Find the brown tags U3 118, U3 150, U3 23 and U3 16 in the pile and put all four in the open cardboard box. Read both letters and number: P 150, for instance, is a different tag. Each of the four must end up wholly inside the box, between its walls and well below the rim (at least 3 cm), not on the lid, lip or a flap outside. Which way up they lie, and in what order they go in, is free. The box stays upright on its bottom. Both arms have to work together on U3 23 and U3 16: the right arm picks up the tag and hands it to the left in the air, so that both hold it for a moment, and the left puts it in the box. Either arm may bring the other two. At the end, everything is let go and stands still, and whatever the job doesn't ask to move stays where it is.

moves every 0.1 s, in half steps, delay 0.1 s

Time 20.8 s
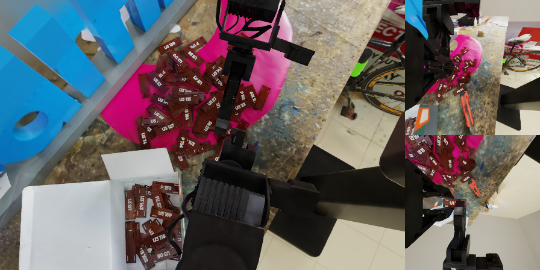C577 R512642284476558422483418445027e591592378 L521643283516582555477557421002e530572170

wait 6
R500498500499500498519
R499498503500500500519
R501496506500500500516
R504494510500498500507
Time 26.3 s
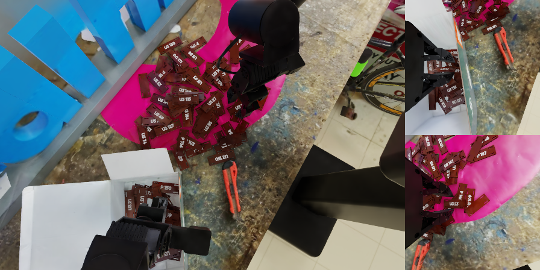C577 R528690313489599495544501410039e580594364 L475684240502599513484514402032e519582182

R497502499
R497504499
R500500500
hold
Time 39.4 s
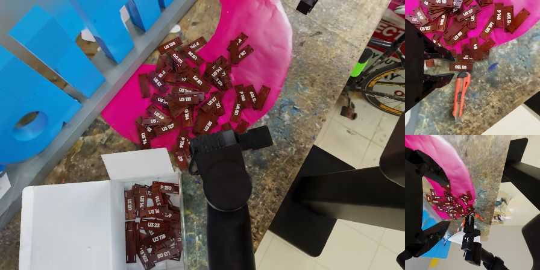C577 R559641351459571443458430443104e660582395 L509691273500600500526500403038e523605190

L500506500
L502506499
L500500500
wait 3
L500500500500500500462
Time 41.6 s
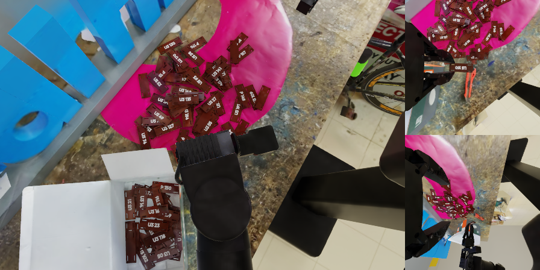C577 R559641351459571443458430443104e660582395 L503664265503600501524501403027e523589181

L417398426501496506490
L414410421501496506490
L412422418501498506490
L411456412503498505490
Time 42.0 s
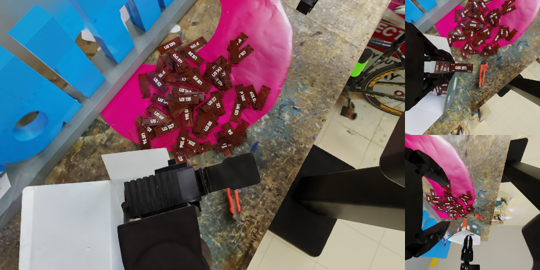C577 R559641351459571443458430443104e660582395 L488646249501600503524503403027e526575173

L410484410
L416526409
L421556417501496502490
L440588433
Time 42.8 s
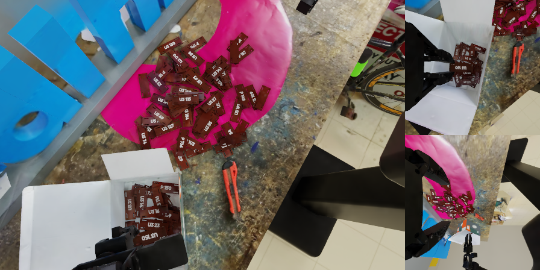C577 R559641351459571443458430443104e660582395 L463668224497600506525506403027e525579175

L506582499e500560519
L511556503
L508530502
L499508503
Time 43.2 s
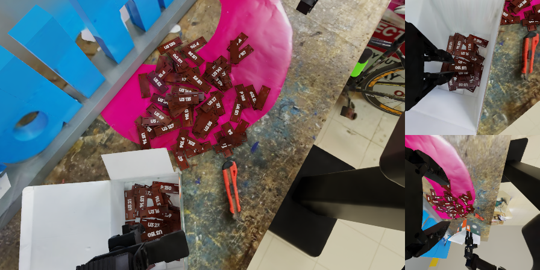C577 R559641351459571443458430443104e660582395 L463682223498600506525506403027e525588178

hold
hold
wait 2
L499498503502500499516
L500498500502500499516
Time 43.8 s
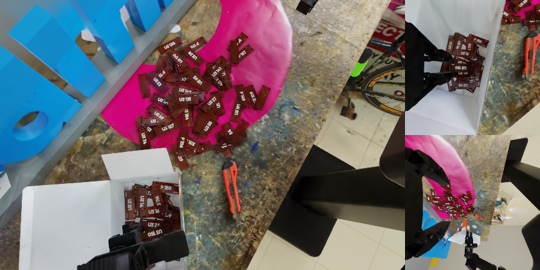C577 R559641351459571443458430443104e660582395 L463683224498600506525506403028e525589178

L498490501500500500513
L498482501500500500506
L497454499
L498430497
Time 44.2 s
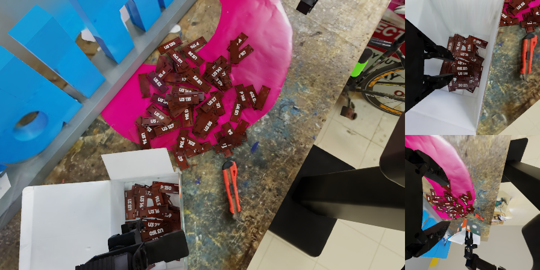C577 R559641351459571443458430443104e660582395 L464679224499600507525507403042e525586177

L493400497
L495384496
L493376497505500504528
L493376497510500505528
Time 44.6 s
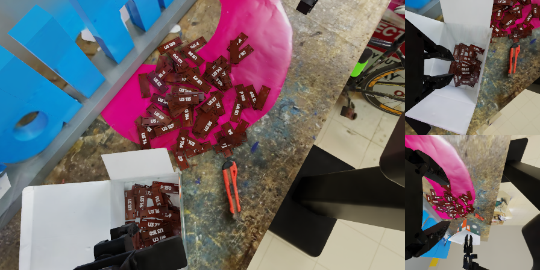C577 R559641351459571443458430443104e660582395 L464661225500600508525508404045e526578174

L493392493510500505521
L493410493510500505508
L496444493507500503500
L497468495
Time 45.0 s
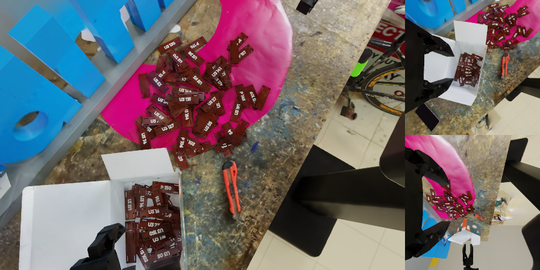C577 R559641351459571443458430443104e660582395 L463641224497599516525516405069e529568171

L501488497
L499494498e502488499
hold
L504504495
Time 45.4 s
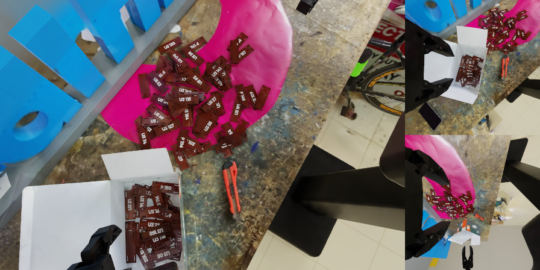C577 R559641351459571443458430443104e660582395 L462638224496598517525517405069e529566170

L503504498
hold
hold
hold
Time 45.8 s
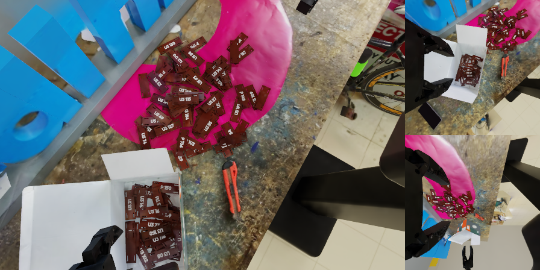C577 R559641351459571443458430443104e660582395 L463639224496599516525517405069e529566170

hold
hold
hold
hold
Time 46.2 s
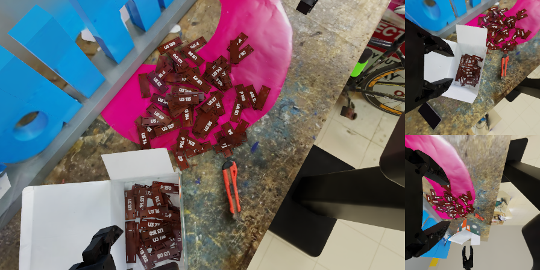C577 R559641351459571443458430443104e660582395 L463639224496599516525517405069e529566170

hold
hold
hold
hold
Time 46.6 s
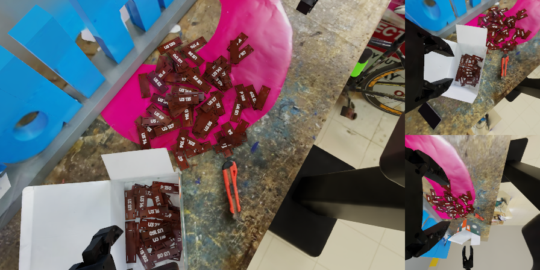C577 R559641351459571443458430443104e660582395 L463639224496599516525517405069e529566170

hold
hold
hold
hold
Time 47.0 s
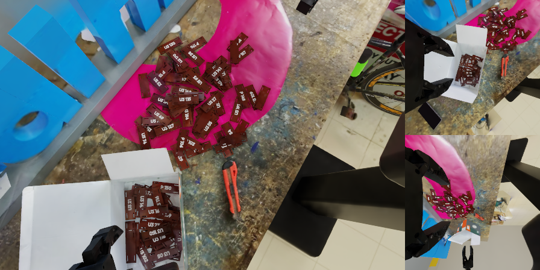C577 R559641351459571443458430443104e660582395 L463639224496599516525517405069e529566170

done
